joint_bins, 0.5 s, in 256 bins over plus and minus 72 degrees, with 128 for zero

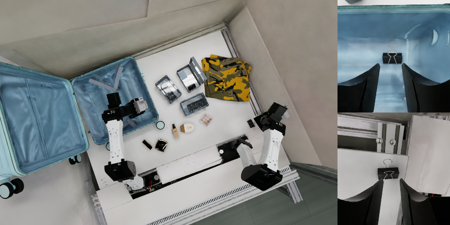R joints -49 63 40 -47 21 28, 97 -489 82, -6 -48 -87, -98 -12 13, 30. L joints -9 123 108 -63 41 79, 435 155 111, 4 -67 -74, -100 0 -6, 39. Camera 278 28 1061, 7 -3 -100, -36 -93 0

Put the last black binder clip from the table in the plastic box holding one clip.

128 130 117 141 128 128 77 128 128 128 128 128 128 107
